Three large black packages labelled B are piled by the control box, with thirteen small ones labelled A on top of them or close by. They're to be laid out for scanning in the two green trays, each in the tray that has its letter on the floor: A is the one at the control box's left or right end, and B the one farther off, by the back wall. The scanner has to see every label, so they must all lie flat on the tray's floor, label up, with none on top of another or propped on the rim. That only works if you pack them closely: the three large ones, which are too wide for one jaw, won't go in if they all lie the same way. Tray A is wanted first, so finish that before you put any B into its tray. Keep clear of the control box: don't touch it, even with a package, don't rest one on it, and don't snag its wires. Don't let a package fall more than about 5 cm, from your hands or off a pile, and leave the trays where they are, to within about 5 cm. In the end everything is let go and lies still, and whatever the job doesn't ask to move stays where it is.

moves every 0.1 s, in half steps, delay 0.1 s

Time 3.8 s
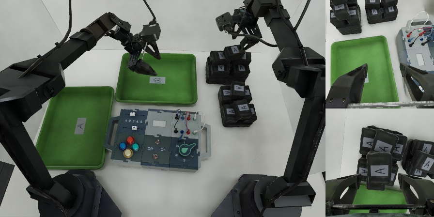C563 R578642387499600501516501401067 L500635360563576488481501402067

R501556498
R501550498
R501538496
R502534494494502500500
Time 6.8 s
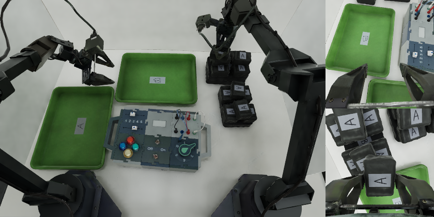C563 R560645382500600497458497409053 L457642357566574509512501401067

R426490482506586500490 L492506499
R428490483507584498490 L494508498
R428490483506584500490 L494508498
R428494483506584500490 L494506500
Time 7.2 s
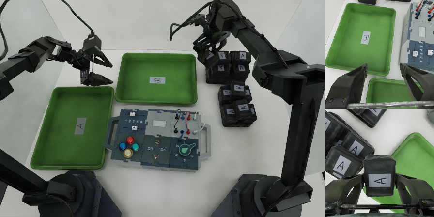C563 R546648378500600497412499453053 L456642357567574509512501401067

R429502486506586500490 L496506501
R431510486506586500490 L496506499
R429520484504586499490 L498508499
R428528483504584499490 L500508500
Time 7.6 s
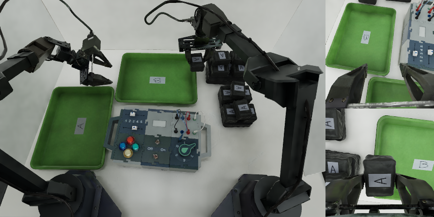C563 R536650376499600499400500510053 L456642357567574509513501401067

R426538480503582499490 L500506500
R426542480503582499490 L500504500
R429544479503578499490
R431542480503572499490
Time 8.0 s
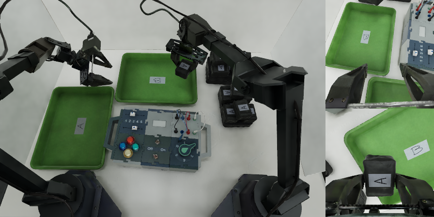C563 R524657372499600499421500561053 L456642357567574509513500401067

R432542482503566499490
R432542482501562498490
R428544483503556499490
R424540486504550499490
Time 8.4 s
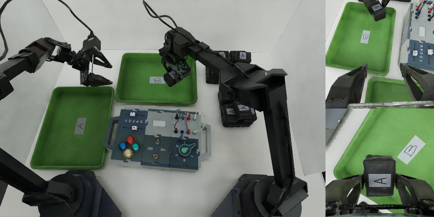C563 R515664368500600498449502586053 L456643357567574509513500401067

R430542488506534502490
R438546491504522501490
R453546496504510501490
R464544500
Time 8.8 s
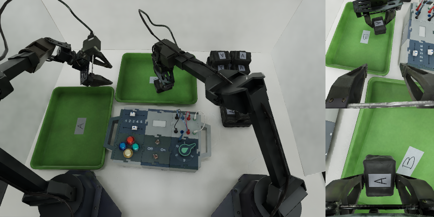C563 R505673365500600498469502595053 L456643357567574509513500401067

R476536502
R483532505
R488524504
R490518505
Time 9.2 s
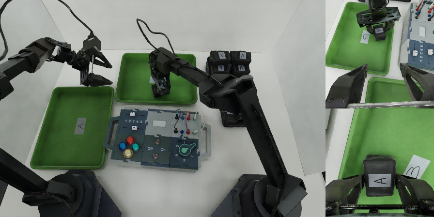C563 R502681364500600498470502595053 L456643357567574509513500401067

R492506506
R492500504
R492498504
R492496504
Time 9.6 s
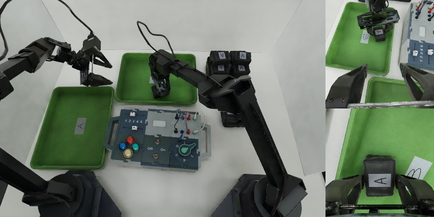C563 R502683365500600498470502595053 L456642357567574509513500401067

R492498504
R492498504
R493496502
R495496502
R496496501
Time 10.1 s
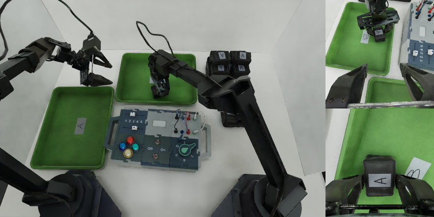C563 R501683365500600499470501595053 L456642357567574509513500401067

R499496502
hold
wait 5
R502498501500500500514
R502498501500500500505
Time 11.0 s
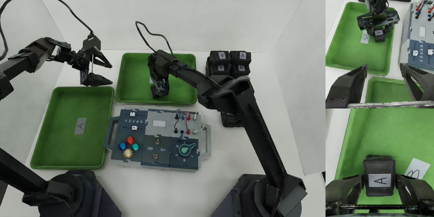C563 R501683365500600499470501595055 L456642357567574509513500401067

hold
hold
hold
hold
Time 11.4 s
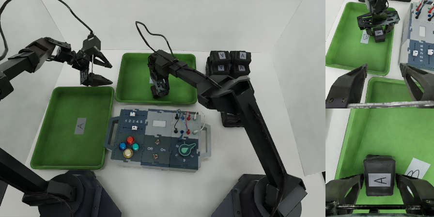C563 R501683365500600499470501595057 L456642357567574509513500401067

hold
R499476502
R501454503
R531428513502502501500
R560406528
R606410542502510501509
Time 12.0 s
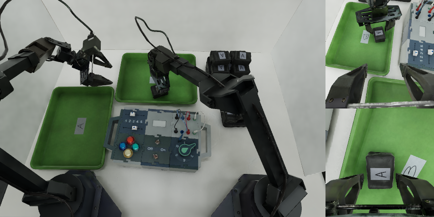C563 R502676365500600500469500595057 L456642357567574509513500401067

R643424550498516499509
R661434554498520499505 L516500502
R660436552498522499500 L535500504499498502500
R652436549498522499500 L571496508499492502500
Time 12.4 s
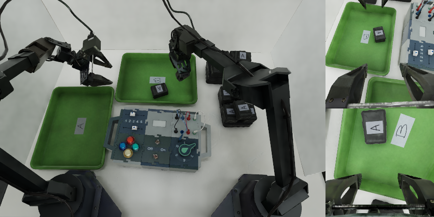C563 R528661375499600500480500598065 L457643358566574510515500401067

R647436545498520499500 L602492510502488501500
R646434549500518500500 L629488512502482501500
R645430551502518501500 L642484512502478501500
R626442544502512501500 L634482511504480499500
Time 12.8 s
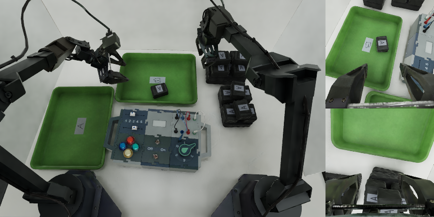C563 R550652382500600499489501599065 L473643361565575515525498403067

R609452538502508501500 L621480511505484498500
R568486524 L590480510505490498500
R538520513 L566482511504496499500
R517528506 L538490507
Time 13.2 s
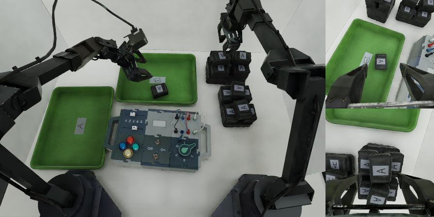C563 R567644387500600501495499600065 L492641362564574522533499406067

R509522503 L518496502
R508516503 L508496501
R508514503 L506498500
R508514501 L506498500
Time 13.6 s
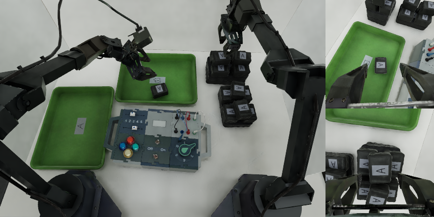C563 R567645388500600501494499600065 L495640363564574522534499406067

R508514501 L506498500
R506512500 L506498500
R504508501 L507498498
R502504501
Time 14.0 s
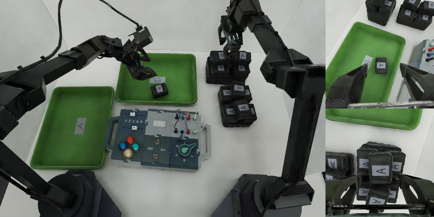C563 R568647388500600500494500600065 L495640363563574522534500406067

hold
hold
hold
R501516498 L501516498497500509500
R499530496 L503532497493500521500
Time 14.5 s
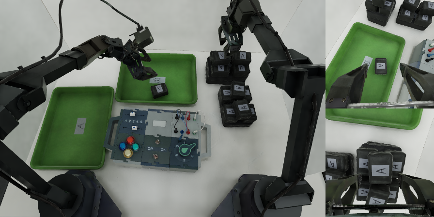C563 R568647388500600501494499600065 L495641363562575522534500406067

R500548494 L507562498488502540500
R500558494 L510580501483502554500
R501552496 L512590502481506559500
R503542497 L511590504483506560500
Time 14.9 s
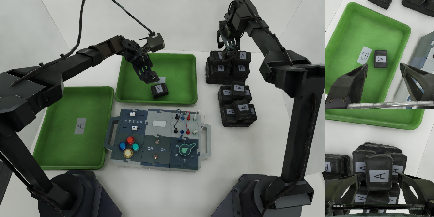C563 R568654388500600501494499600065 L497651363543589515536499407067

R503526497 L505584504484506558500
R502516494 L502576505485504554500
R503510492 L501568504489504543500
R500508494 L499562504491504533500
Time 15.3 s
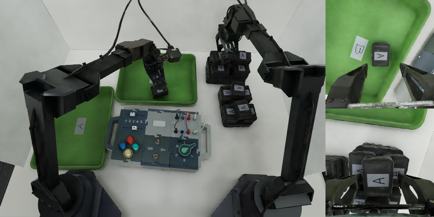C563 R568657389500600501494499600065 L499666363512599504534500406067

R500506494 L496558505495502520500
R500506494 L494554504499500510500
R502506494 L495546502
R499506496 L499538504
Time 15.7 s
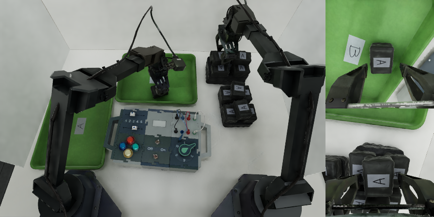C563 R568658389500600501494499600065 L499677363501600500533500406067

R499504496 L501528504
L501522504
L499510504
L501502504
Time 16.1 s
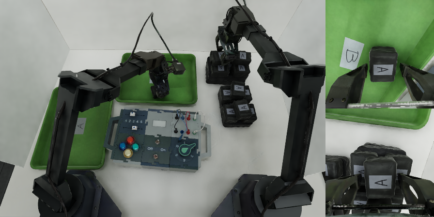C563 R568659388500600500494500600065 L499683364500600500534500406067

L501496504
L499496504
L499496504
L499496504
L499496502
L499496502
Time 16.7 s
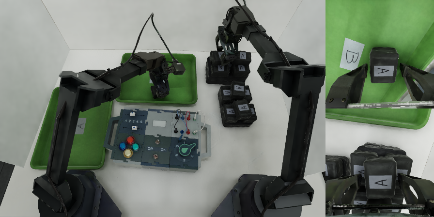C563 R568659388500600500494500600065 L499683364500600500533500406067

L499496502
L499496502
L499496502
hold
R502498501500500500469 L500498500500500500468
R501498503500500500469 L500498500500500500468
R499498502500500500482 L499498502501500498481
R499498502500500500483 L499498502501500498484
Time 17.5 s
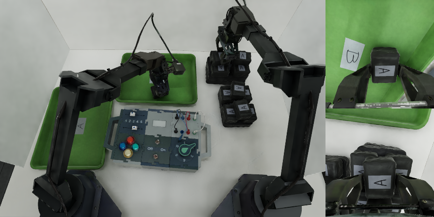C563 R568659388500600500494500600053 L499683364500600500533500406052

R499498502502500501483 L500498500500500500484
R499498504 L500498500500500500484
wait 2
R500482500 L498480499
R500466500 L498464499
R482448496 L479432493
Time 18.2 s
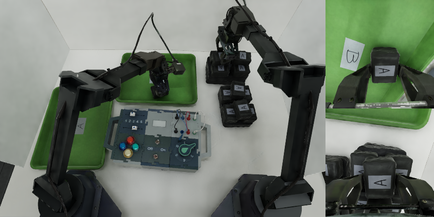C563 R568658387500600499494501600053 L499682364500600500533500406052

R467434493 L460408488
R424442480504494501490 L419402476501504498490
R382460467504488501490 L387408465500506500490
R351486454502482501490 L367420456500506500490
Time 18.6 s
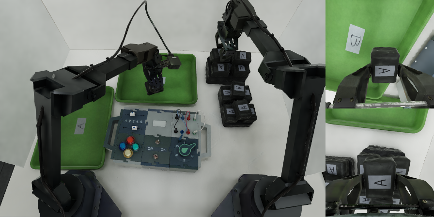C563 R560650385500600499493501600053 L488666359500600500530500405052

R339502446502478501490 L366426447500508500490
R348518444500478500490 L367436438500510500490
R357526448502480501490 L370446431500510500490
R373538451500482500490 L366464423500510500490
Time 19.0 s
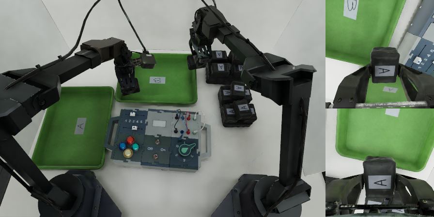C563 R537652378500600500482500598053 L468654351501600501524501403052

R381550454500482500490 L366482417498512499490
R395566455496486499490 L368504411497514501490
R403572457496488499490 L369522409497512501490
R415570464496490499490 L372536406497512501490
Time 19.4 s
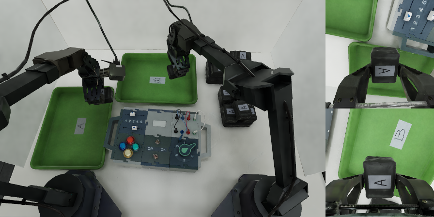C563 R517659371499600500473499596053 L444650337501600502515502401052

R421566470500492500490 L372542404496512501490
R433564474 L380546401496510501490
R442564478 L384548402496510499490
R455562482 L393546405494508498490
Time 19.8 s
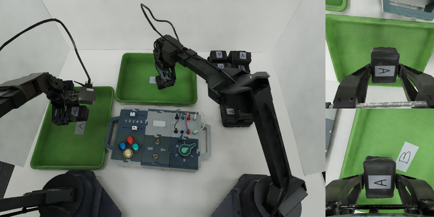C563 R505671366499600500470500595053 L419655319500600504504504400052

R467558486 L398544409494506498490
R478552490 L410544413494504498490
R486546493 L417544418494502498490
R487536493 L430550427493500495490
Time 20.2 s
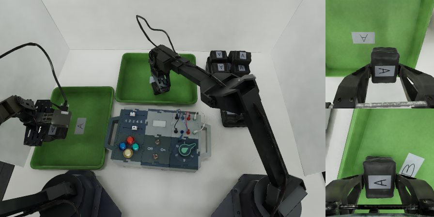C563 R502678366499600500470500595053 L403660307498600504499504400052

R488530492 L439556432493498495490
R490520492 L457570447493498495490
R490512492 L470578458494498494490
R491512490 L491578471492498493490
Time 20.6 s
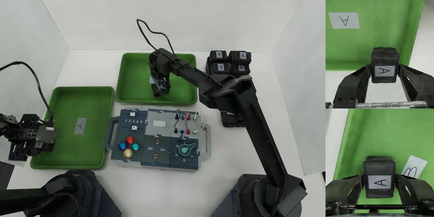C563 R501682366499600500470500595053 L390668298497600504498504400052

R491510490 L504576478492498493490
R491510490 L512568483494500494490
R491510490 L512562483494500494490
R493508491 L514550484494500494490
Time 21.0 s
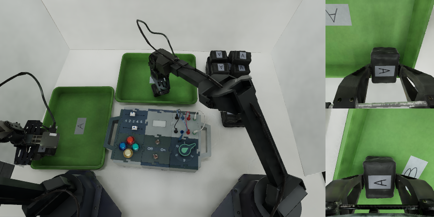C563 R501682365499600500470500595053 L389677298497600504498504400052

R495502496 L515542482492498493490
L515532480492498493490
L515524482492500493490
L515520482492500493490
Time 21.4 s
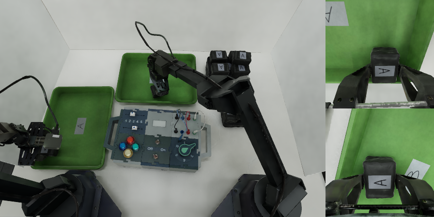C563 R500683365499600500470500595053 L389680298497600504499504400052

L515520482492500493490
L517520483493498491490
L517518483494498492490
L511512487496498494490
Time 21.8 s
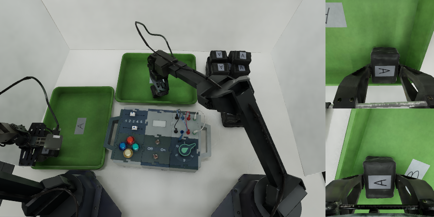C563 R500683365499600500469500595053 L390682297498600503499503400052

L506508489
L503504492
L503502497
hold
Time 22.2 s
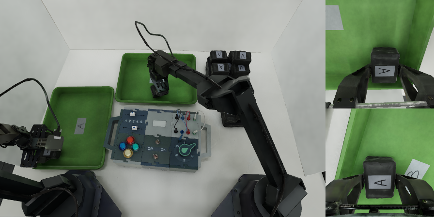C563 R500683365499600500469500595053 L390683296500600502500502400052

hold
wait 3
R500502500498498499514 L500500500500502500514
R500500500500500500505 L500500500500502500506
hold
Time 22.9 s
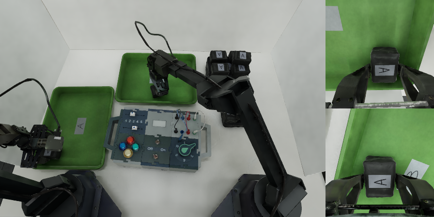C563 R500683365499600500470500595060 L391683296500600501499501400060

hold
hold
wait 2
R501480498 L500480500
R503458499 L500462500
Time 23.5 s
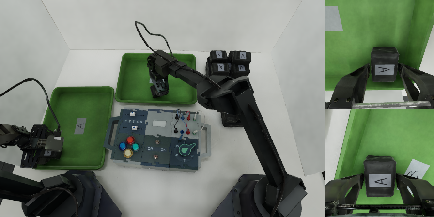C563 R500683365500600499469500595057 L391682295501600501499501400058

R523430506 L514438514
R543408515502502501500 L528422529502498501500
R587408530502510501509 L560426557504498495509
R625418542502518501509 L584432580506496489509
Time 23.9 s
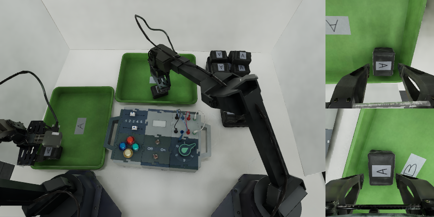C563 R503674364500600499469501595059 L395673297502600500501500400059

R652432549502526501505 L602444595508494484506
R659440547502530501500 L610452602509494480500
R655442542502530501500 L614456604509492475500
R651444540502530501500 L614456604509490474500
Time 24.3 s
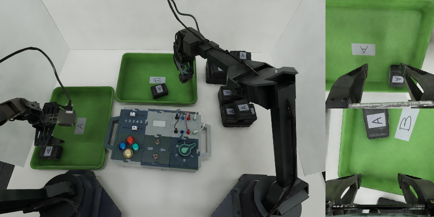C563 R528664372500600499484501599065 L413665311513599503504502400066

R650444538502530501500 L617456602509488469500
R650446538502532501500 L620458604507488467500
R650446538502530501500 L623458603507488467500
R651442540502530501500 L624456599507488467500
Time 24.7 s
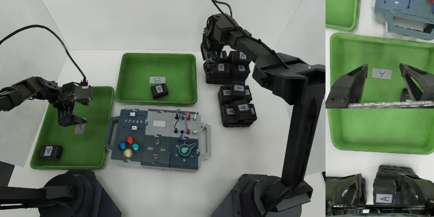C563 R554657377500600498503502600065 L434658328531595508512504401066

R648438543504526501500 L627454598507488467500
R645438545504524501500 L629454596506490466500
R623454537504516501500 L633454593505490468500
R603474528501510503500 L634452589504490470500
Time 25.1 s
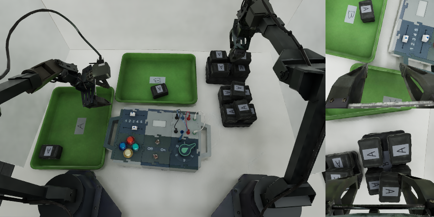C563 R582646384500600500520500598065 L458652345550586512520502402066

R565500519 L638450584505492472500
R538518513 L639450581507492473500
R516518508 L632452570505494479500
R511510506 L623452560506496483500
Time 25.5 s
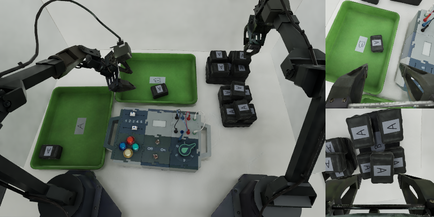C563 R589647386499600499521501598065 L478647355561578515524500403066

R509502505 L596458546506498489500
R509502505 L574464537506498494500
R509502503 L541472527505498498500
R509502503 L521476520505498498500
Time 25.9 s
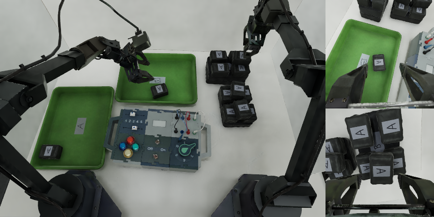C563 R589647386499600500521501598065 L494643361564575515525498403066

R508502503 L510478514505500498500
R507500505 L509478512505500498500
L509478512507498498500
L507478511505498498500
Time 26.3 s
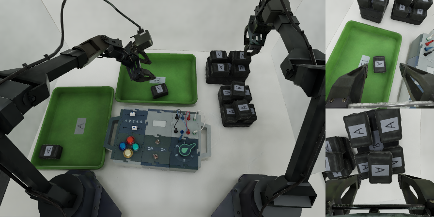C563 R590647387499600500521500598065 L495643362564575516525498403066

L507480511
L506482506
L504488501
L502492501
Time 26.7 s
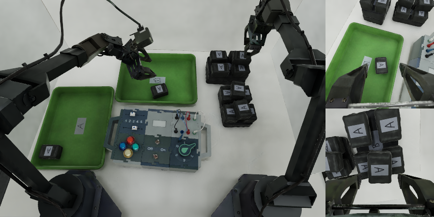C563 R590647387499600500521500598065 L495641363565574517526499403066

L503492499
L502492501
L500494500
hold
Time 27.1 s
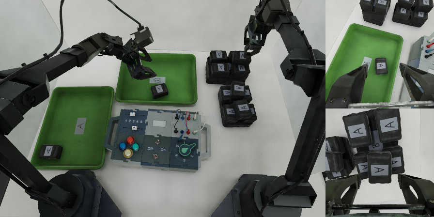C563 R590647387499600500521500598065 L495641363565574517526500403066

hold
hold
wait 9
R501506498 L501518498496500511500
R499512497 L503534497494498523500
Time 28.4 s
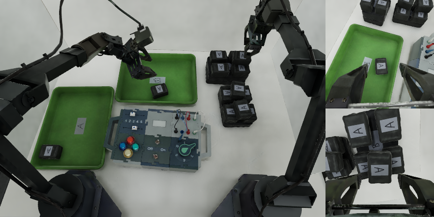C563 R590647387499600500521500598065 L495641363564575517527500404066

R499518496 L511562498488498540500
R500522494 L515590499483498554500
R500524494 L517604500481500559500
R500524494 L514604503483500562500
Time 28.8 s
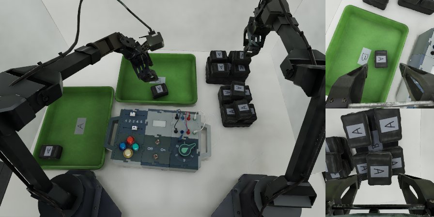C563 R590649387499600501521499598065 L496650363544589513531499405066

R499524496 L509596503483500560500
R500526494 L506590502486500557500
R500530494 L503584503489500545500
R500532494 L499580502492500535500
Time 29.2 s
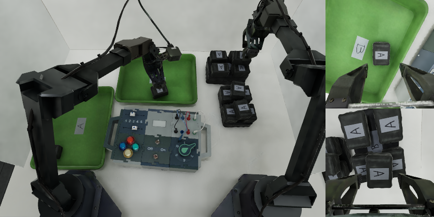C563 R590652387499600501521499598065 L499665363513599504533500406066

R500530494 L497574503495502521500
R500528494 L497568501498502512500
R499524496 L497560501
R501520496 L499554502
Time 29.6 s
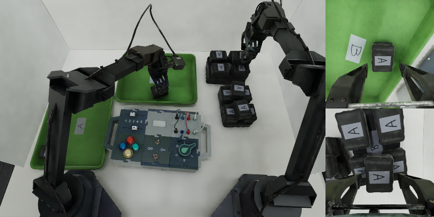C563 R590655387499600501521499598065 L499676364501600501533500406066

R499518496 L502544501
R501518496 L501536503
R501516496 L502524501
R499514496 L502516501
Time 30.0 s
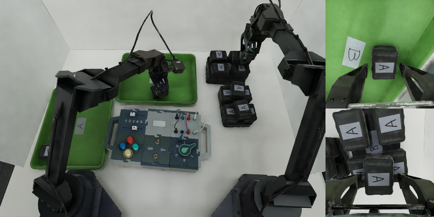C563 R590657388499600501521499598065 L499681364501600501533501406066

R499510496 L502512501
R502508494 L500512500
R502508494 L500510500
R499508496 L500510500
R501508496 L502508501
